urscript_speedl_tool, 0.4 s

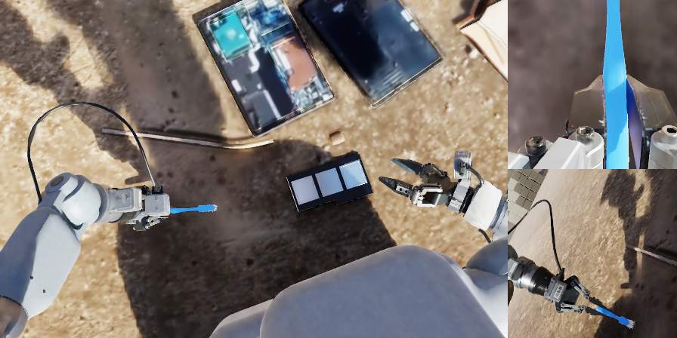R 241 1154 188, -90 19 40, 38 80 47, 101. L -181 1389 131, 49 87 2, 7 -1 -100, 11. Camera 1452, 0 99 16, 100 0 0

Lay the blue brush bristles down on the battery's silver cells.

speedl(in_tool([0.000, 0.000, 0.000, 0.00, 0.00, 0.00]), a=5) # right
rq_move(0) # right
speedl(in_tool([0.105, -0.013, 0.037, 0.03, 0.00, -0.08]), a=5) # left
rq_move(255) # left
